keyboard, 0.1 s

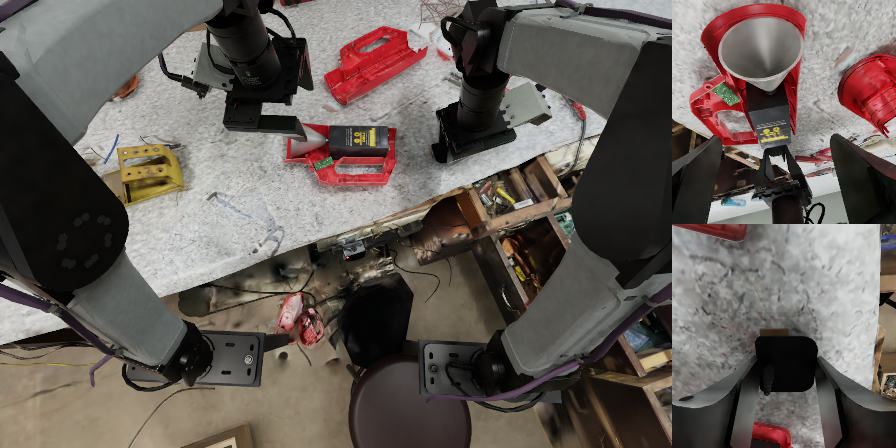R 205 523 316, 27 96 5, 19 0 -98, 42. L -63 422 328, 9 99 11, 11 -12 99, 86. Camera 543, -2 95 31, 100 2 0

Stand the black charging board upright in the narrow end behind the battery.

R> a9 r15 w2 i1 q4 j4 x42 L> d5 r8 w4 i3 e6 l2
